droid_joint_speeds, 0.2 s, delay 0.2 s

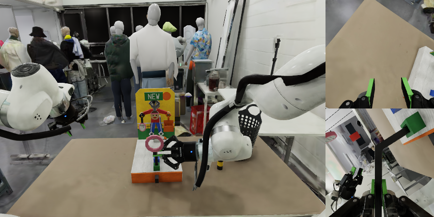R joints 26 -11 11 -149 124 128 -24, 378 25 176, 24 95 -18, -53 -3 -85, 13. L joints -8 -52 -3 -159 6 143 -49, 414 347 269, 58 3 -81, 49 -80 33, 47. Camera -309 -14 611, 94 1 -34, 1 -100 -2

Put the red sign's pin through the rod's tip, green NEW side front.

[-0.01, 0.12, 0.00, -0.01, 0.06, -0.07, -0.14, 1.00, 0.00, 0.00, 0.00, 0.00, 0.00, 0.00, 0.00, 0.43]
